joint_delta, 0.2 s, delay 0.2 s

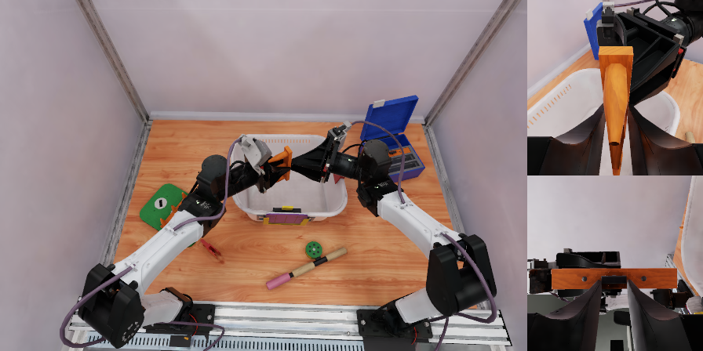R joints 20 91 60 30 -51 89, 340 -16 308, 32 95 0, 1 0 -100, 25. L joints -31 76 56 20 29 1, 330 19 315, 51 -86 1, -86 -51 -1, 21. Camera -89 48 970, 51 3 -86, 3 -100 -1

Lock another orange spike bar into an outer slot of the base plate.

R500500500500500500519 L502500496504507500479
